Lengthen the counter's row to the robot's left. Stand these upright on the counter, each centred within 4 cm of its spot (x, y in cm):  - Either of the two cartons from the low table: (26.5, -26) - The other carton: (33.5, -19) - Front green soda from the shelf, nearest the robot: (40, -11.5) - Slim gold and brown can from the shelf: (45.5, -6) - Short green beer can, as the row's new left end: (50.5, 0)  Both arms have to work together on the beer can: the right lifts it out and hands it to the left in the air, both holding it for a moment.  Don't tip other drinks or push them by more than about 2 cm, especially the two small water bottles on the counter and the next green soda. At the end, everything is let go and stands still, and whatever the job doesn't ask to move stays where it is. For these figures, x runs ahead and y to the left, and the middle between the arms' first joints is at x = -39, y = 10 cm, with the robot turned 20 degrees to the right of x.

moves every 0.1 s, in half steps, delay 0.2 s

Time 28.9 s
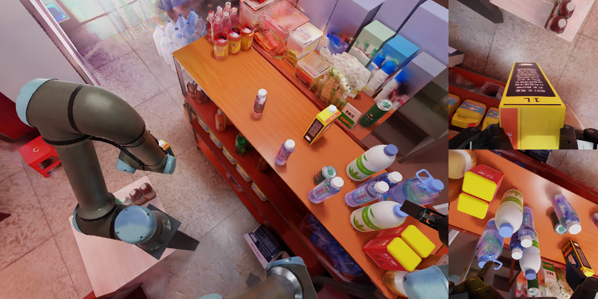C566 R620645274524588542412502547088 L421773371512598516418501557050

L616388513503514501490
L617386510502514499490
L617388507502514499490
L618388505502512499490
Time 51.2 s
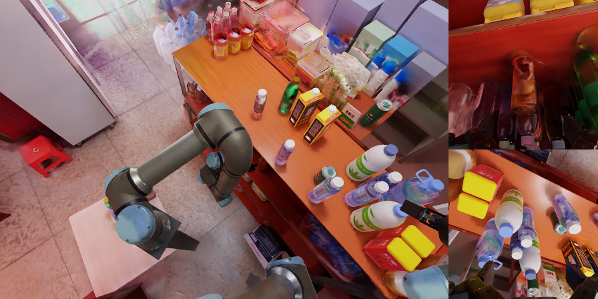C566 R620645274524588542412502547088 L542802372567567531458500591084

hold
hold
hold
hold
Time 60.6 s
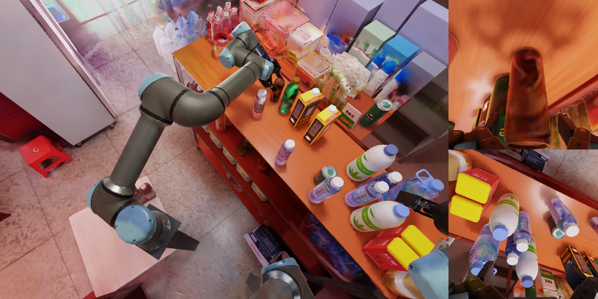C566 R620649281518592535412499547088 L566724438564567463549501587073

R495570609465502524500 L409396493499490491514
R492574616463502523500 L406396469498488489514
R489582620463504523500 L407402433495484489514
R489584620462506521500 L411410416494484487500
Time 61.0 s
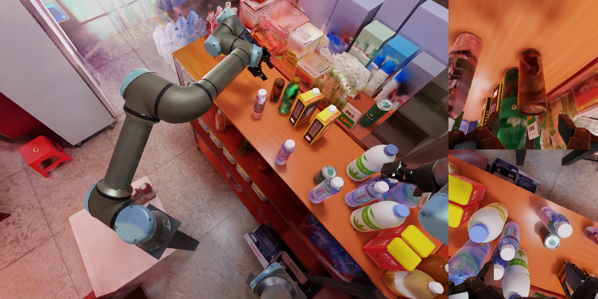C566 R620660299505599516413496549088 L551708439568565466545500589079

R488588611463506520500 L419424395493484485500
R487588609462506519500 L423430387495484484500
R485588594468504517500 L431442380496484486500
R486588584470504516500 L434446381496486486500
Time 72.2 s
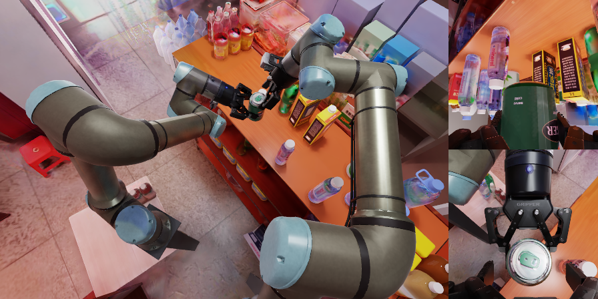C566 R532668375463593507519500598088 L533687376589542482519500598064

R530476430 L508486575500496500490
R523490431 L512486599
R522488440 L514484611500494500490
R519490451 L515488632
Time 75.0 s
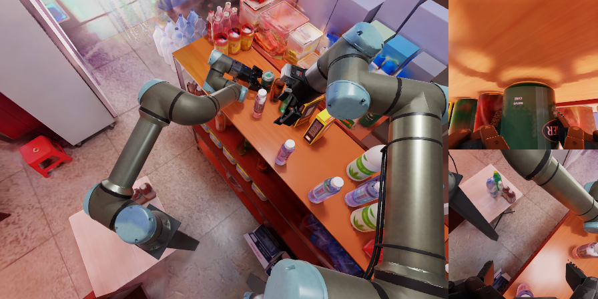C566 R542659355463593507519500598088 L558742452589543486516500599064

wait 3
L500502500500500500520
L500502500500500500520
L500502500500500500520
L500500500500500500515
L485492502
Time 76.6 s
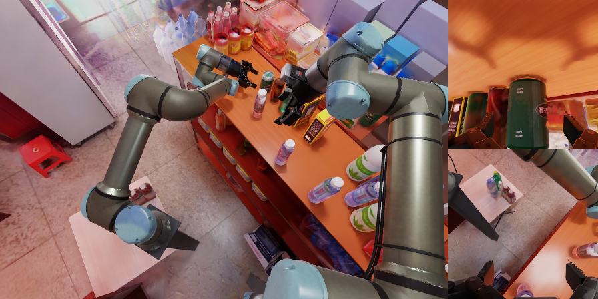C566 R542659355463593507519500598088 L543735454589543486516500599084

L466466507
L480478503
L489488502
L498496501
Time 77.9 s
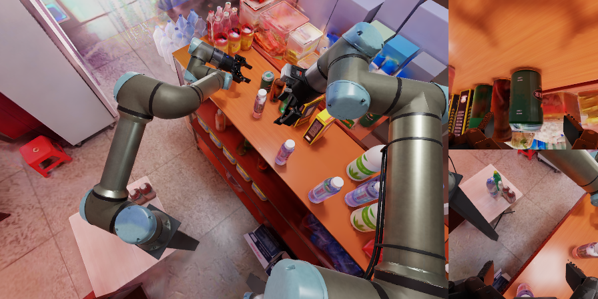C566 R542659355463593507519500598088 L535728455589543486516500599084

hold
hold
hold
hold
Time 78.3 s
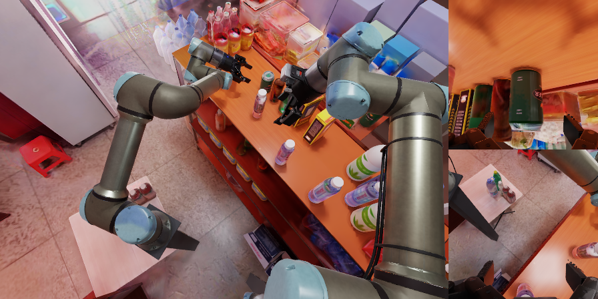C566 R542659355463593507519500598088 L535728455589543486516500599084

hold
hold
hold
hold
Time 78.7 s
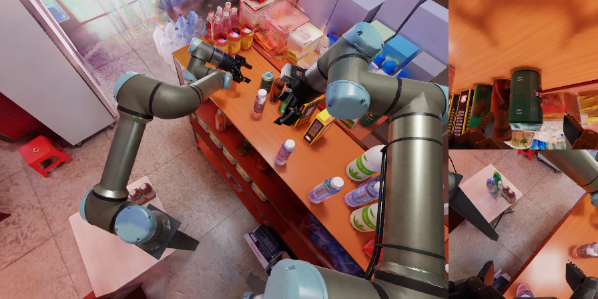C566 R542659355463593507519500598088 L535728455589543486516500599084

hold
hold
hold
hold
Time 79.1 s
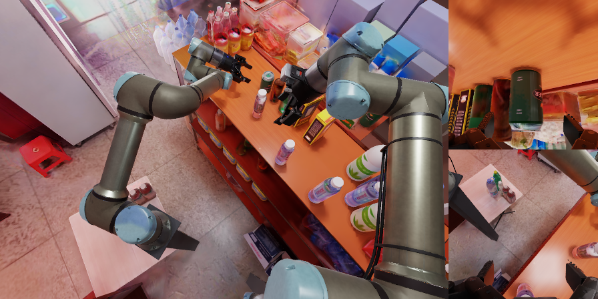C566 R542659355463593507519500598088 L535728455589543486516500599084

done
